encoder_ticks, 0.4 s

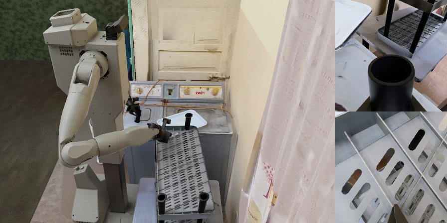R joints 8 -59 21 123 -22 -36 34, 409 -174 529, 29 61 -73, 91 -41 2, 0. L joints -38 70 -43 -93 43 -51 10, 134 331 327, 64 -71 -31, -69 -70 19, 31. Camera 567 -1598 1704, -9 82 -56, 99 11 0
2140,1380,2282,3446,1797,1639,2439,0,1614,2842,1564,987,2535,1470,2161,31

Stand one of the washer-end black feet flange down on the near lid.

2142,1379,2287,3441,1798,1634,2440,0,1597,2811,1603,1005,2531,1486,2192,0
